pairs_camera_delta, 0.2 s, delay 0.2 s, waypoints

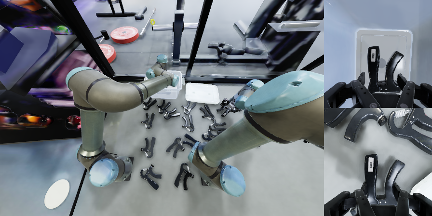R 566 12 808, 2 48 88, -65 -66 38, 58. L 10 -193 905, 3 48 87, 5 -87 48, 74. Camera 763, -3 -48 -88

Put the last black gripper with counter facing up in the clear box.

R: position x=-63 y=-60 z=-68 rotation rx=+0.0 ry=+2.2 rz=+4.2 grip=-40 | L: position x=-3 y=-53 z=-97 rotation rx=+0.1 ry=+0.1 rz=+0.0 grip=-1
